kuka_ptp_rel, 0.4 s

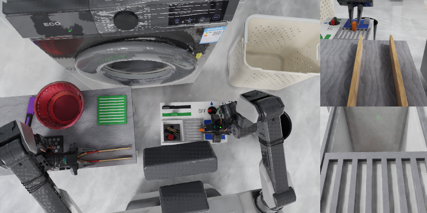R joints 12 130 -29 -46 30 -70, 253 -179 307, 7 58 -82, 99 -11 0, 11. L joints 24 124 -43 31 -58 142, 202 293 414, -3 -84 -54, -100 4 0, 40. Camera 196 25 1400, 17 -2 -99, -14 -99 0

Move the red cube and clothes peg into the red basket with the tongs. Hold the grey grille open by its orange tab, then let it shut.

R: PTP_REL {A1 -0.07, A2 0.01, A3 -0.41, A4 0.52, A5 0.25, A6 -0.14}
R: GRIP(1.7)
L: PTP_REL {A1 -1.87, A2 -8.26, A3 -0.27, A4 5.23, A5 1.16, A6 -0.75}
L: GRIP(36.9)
